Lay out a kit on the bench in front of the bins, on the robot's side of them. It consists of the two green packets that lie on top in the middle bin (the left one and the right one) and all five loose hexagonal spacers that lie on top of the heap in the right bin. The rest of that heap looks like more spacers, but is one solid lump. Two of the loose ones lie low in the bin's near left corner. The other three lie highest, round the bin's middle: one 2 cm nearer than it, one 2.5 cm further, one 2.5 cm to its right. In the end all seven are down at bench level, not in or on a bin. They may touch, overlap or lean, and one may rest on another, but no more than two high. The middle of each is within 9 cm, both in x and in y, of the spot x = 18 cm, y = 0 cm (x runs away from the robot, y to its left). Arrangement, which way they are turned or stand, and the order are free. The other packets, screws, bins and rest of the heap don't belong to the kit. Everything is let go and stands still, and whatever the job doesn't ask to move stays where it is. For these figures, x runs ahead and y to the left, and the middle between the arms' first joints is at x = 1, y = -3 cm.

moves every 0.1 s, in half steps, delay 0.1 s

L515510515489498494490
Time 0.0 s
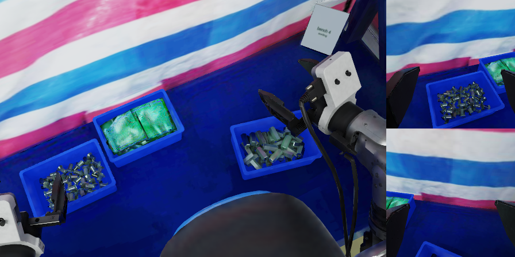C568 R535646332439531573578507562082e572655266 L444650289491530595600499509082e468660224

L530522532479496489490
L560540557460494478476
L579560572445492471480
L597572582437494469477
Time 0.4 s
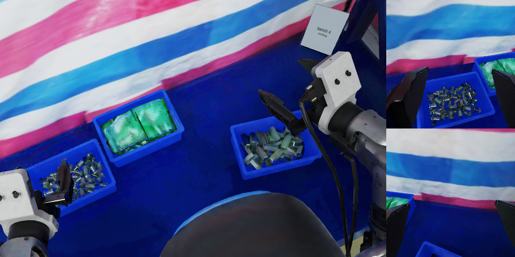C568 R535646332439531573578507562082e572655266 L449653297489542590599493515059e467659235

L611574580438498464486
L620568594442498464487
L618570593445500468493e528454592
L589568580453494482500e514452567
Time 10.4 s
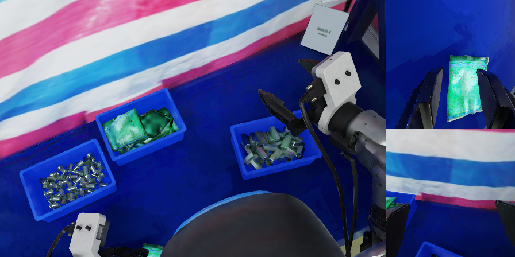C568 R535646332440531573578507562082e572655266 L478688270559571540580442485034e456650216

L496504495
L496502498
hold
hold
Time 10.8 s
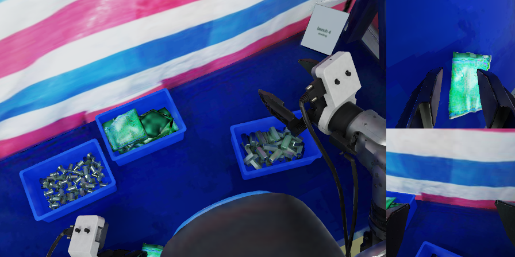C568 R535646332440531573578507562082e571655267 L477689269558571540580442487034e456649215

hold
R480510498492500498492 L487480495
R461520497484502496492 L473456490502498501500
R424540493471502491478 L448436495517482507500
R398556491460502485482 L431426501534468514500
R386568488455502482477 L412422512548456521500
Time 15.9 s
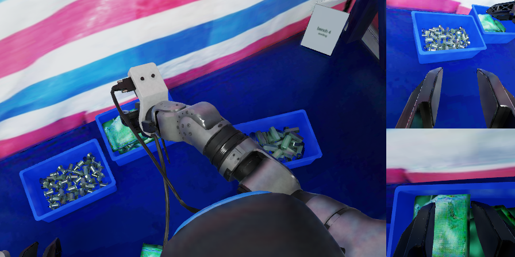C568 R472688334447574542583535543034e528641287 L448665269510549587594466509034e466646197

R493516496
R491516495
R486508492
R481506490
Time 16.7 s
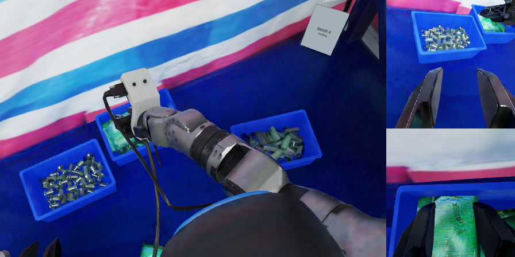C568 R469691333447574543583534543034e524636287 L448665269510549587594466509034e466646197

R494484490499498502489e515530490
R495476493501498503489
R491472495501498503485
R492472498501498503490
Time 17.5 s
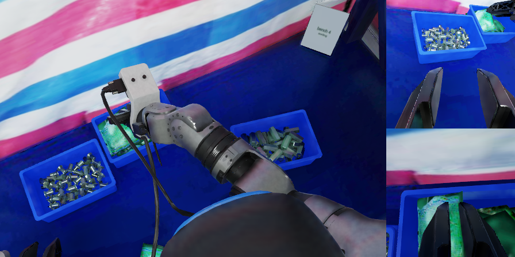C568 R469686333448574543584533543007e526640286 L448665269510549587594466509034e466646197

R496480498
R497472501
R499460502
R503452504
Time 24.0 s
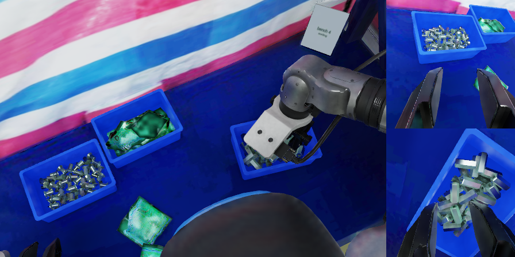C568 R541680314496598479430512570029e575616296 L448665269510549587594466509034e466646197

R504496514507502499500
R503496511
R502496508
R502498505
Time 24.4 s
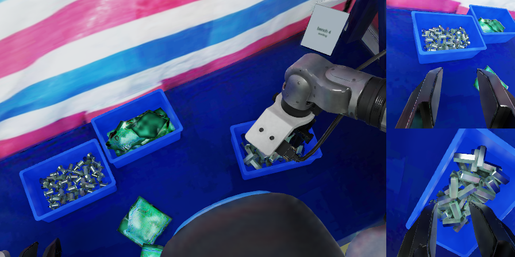C568 R542679316496598481431511571029e575616296 L448665269510549587594466509034e466646197

R501498503
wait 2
R498528499500498500500
R498556499500494500500
R497564496
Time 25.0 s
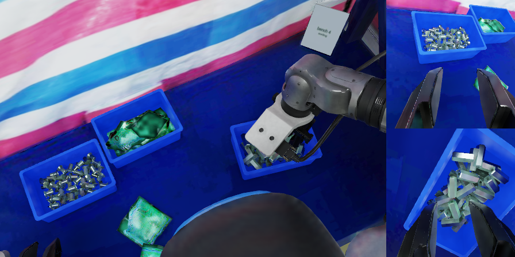C568 R541682316496598482430510571029e575617296 L448665269510549587594466509034e466646197

R503554495
R503536495
R501526494
R500516496
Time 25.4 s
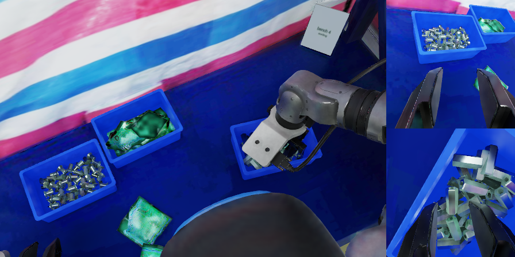C568 R541690315496598482429510570029e573621297 L448665269510549587594466509034e466646197

R500512496
R500508496498500499489
R500506496498500499489
R501506494498498499475
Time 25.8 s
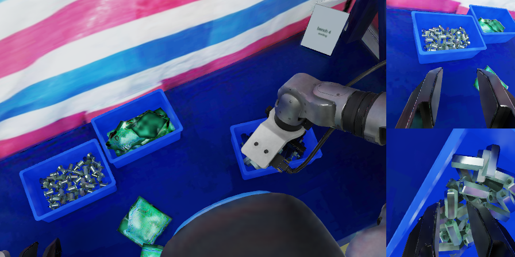C568 R541691315496598482429510570022e573622297 L448665269510549587594466509034e466646197

R501504494498498499480
R500504496498498499489
R500504496496500498489
R500504496498500499489
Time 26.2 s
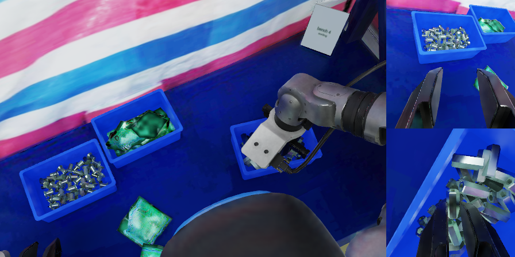C568 R541692315496598482429510570011e573622297 L448665269510549587594466509034e466646197

R500504496
R500504496
R502504496
R502504496
R502504496
R502504496
R502504496
R502504496
R501486498
R502468501
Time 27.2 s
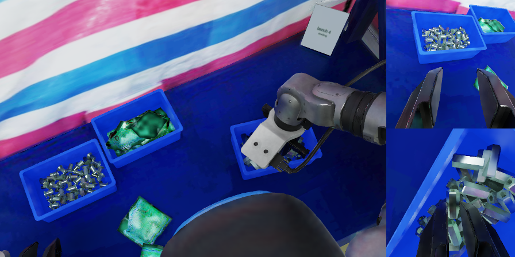C568 R541692315497598482429510570011e573622297 L448665269510549587594466509034e466646197

R480444482500490500490
R455426465503482504490
R427446433506468506490
R414472411509462505490
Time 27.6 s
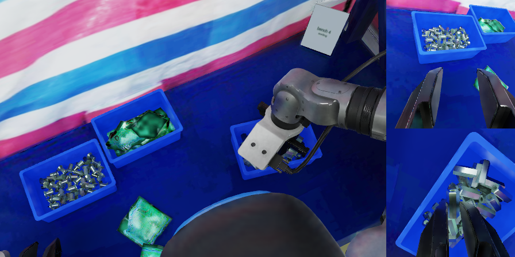C568 R537683312498599483425510565011e573619297 L448665269510549587594466509034e466646197

R410498406512458504490
R415512409514458503490
R422528417514462503490
R427538424514464503490
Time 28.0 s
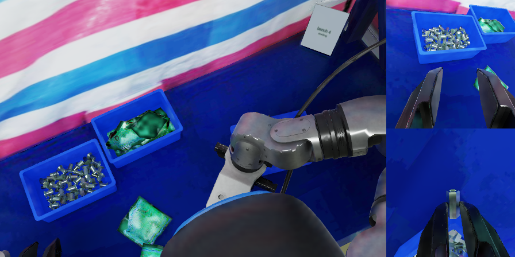C568 R521683295499599487410505543011e564622300 L448665269510549587594466509034e466646197

R432546429514466503490
R431548433515468501490
R445546450513476500490
R459542467511482501490e444538474
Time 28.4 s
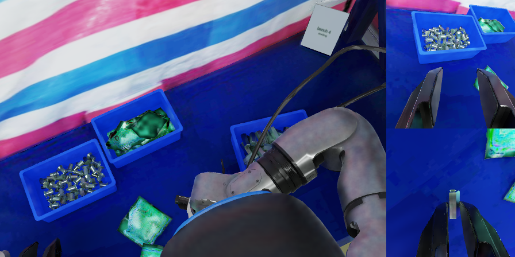C568 R508691280499600492402501522011e547631300 L448665269510549587594466509034e466646197

R481530490509490500490e477526483
R490520497504494500490
R497508501502498501514
R497502496499498502509
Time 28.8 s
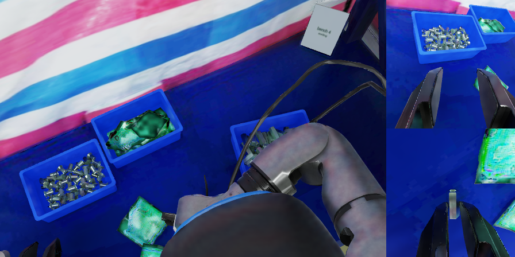C568 R504696278500600497402500517012e541635297 L448665269510549587594466509034e466646197

R498500495499498502506
R497500496
hold
R497498496
R497498496
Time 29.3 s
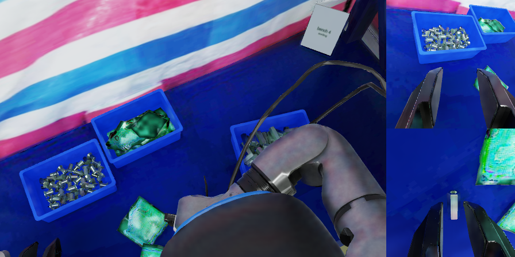C568 R504697278500600497401500517020e542635297 L448665269510549587594466509034e466646197

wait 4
R505476507500496500500
R512452516502494501500
R536438547504484502500
R558440570504476502500
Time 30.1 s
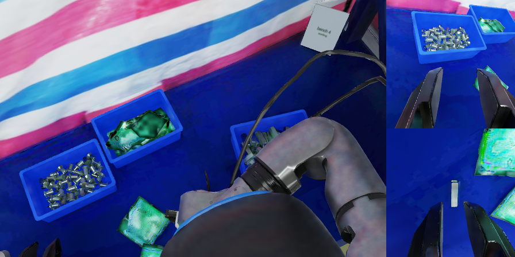C568 R505692280499600498401499513020e545631299 L448665269510549587594466509034e466646197

R571446584504468500500
R567450577502462501500
R567462582504460502500
R570472590504460502500
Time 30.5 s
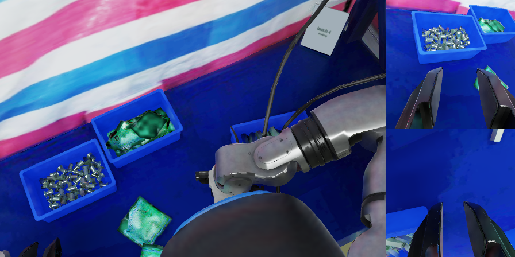C568 R518682296499600503400499497020e560618302 L448665269510549587594466509034e466646197

R575484597505458503506
R581494603506460501506
R582502601507464499505
R581506598507466499500
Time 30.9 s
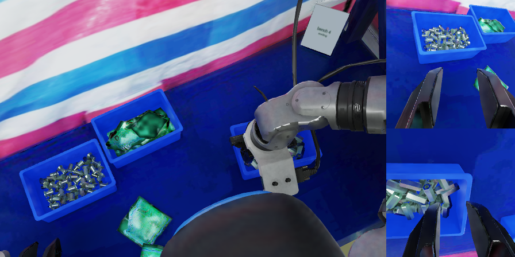C568 R531680313496600506404497473025e569611300 L448665269510549587594466509034e466646197

R565510578505478498500
R552512560504490497500
R526508532
R515502519
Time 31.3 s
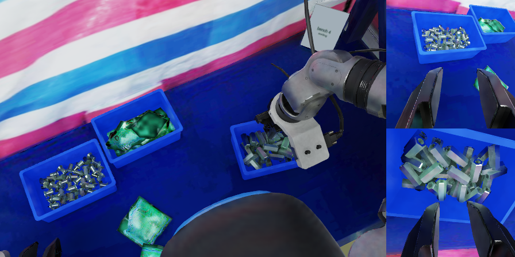C568 R540683324495600507409499459026e569611300 L448665269510549587594466509034e466646197

R506496510
R504496509
R502496508
R504496509
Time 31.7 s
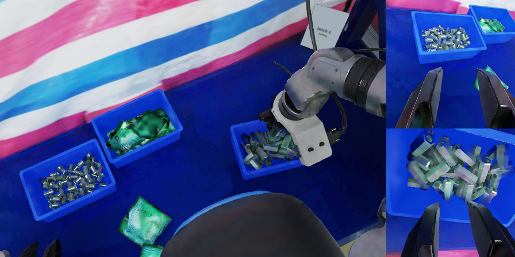C568 R541683325495600507409499459026e569611300 L448665269510549587594466509034e466646197

R503496506
R503498504
hold
hold
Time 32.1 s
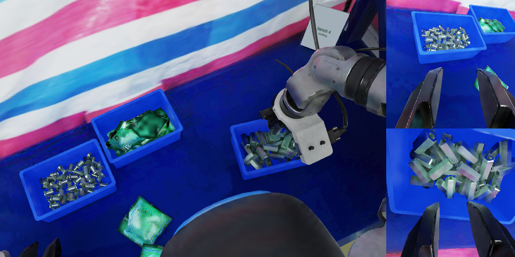C568 R541683326495600508408499460026e569612300 L448665269510549587594466509034e466646197

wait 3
R499516502500504500500
R498532504500510500500
R498542504501510498500
R498544504
R500536504
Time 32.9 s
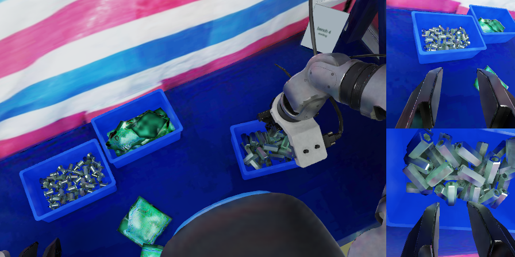C568 R541688326496600508407499464026e568614300 L448665269510549587594466509034e466646197

R503528506
R505516503
R503512499
R501506498500498500492
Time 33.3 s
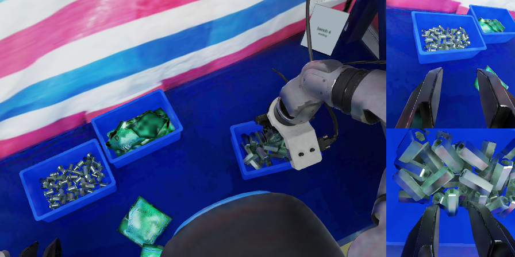C568 R541692327495600508406499465026e566617301 L448665269510549587594466509034e466646197

R503504499498498499492
R504504497498498499495
R505504498
R499502497
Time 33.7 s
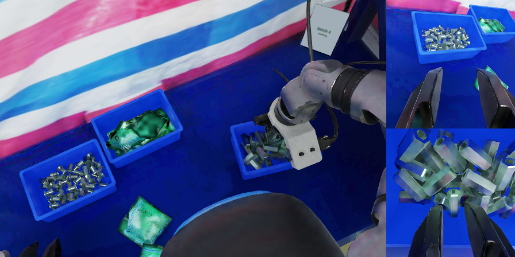C568 R541692327495600508406498465019e566617301 L448665269510549587594466509034e466646197

hold
R499500497500498500481
R498500499500500500481
R498500499500500500489
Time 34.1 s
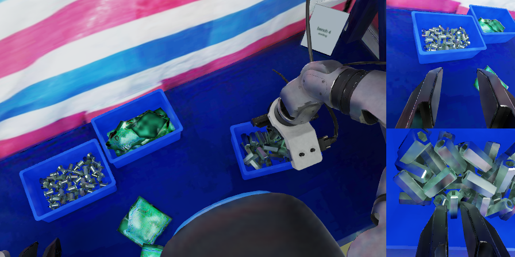C568 R541693327496600508406499465012e566617301 L448665269510549587594466509034e466646197

R500500500500500500489
R498500499500500500489
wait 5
R500482496
R502462492
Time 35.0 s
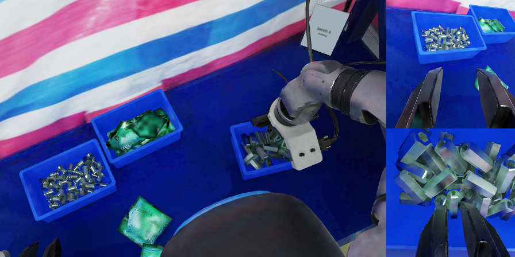C568 R541692327496600508406499465012e567617300 L448665269510549587594466509034e466646197

R479440471500502500490
R459428450499506502490
R422446421500512504490
R404470405500516504490
